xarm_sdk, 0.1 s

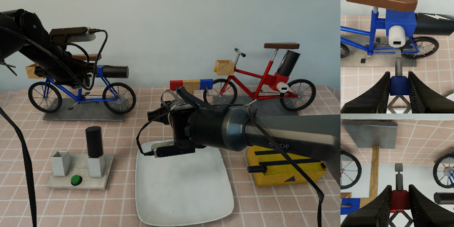R 424 10 136, 79 11 -61, -14 99 -1, 24. L 484 261 185, 47 -7 -88, -4 -100 6, 24. Camera 15 16 541, 70 1 -72, 0 -100 -2
right.set_servo_cartesian([423.5, 9.8, 135.9, -179.4, 52.6, -171.6])
right.set_gripper_position(202)
left.set_servo_cartesian([483.6, 261.3, 185.1, 176.2, -28.0, -0.7])
left.set_gripper_position(202)

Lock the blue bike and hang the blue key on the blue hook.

right.set_servo_cartesian([427.5, 7.0, 132.9, -179.0, 52.4, -171.7])
right.set_gripper_position(0)
left.set_servo_cartesian([483.5, 261.1, 185.0, 176.2, -28.0, -0.7])
left.set_gripper_position(0)
